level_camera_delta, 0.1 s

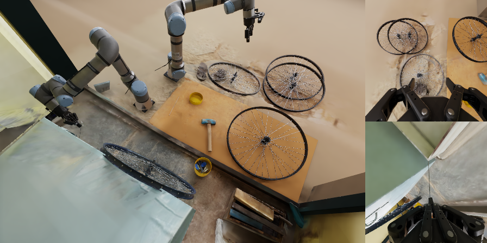R -688 1011 561, 59 71 -39, -11 55 83, 1. L 513 813 1212, 31 94 -15, -44 0 -90, 87. Camera 1251, 0 86 51, 100 0 0

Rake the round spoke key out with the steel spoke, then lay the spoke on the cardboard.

R431505422497505484499 L500500500
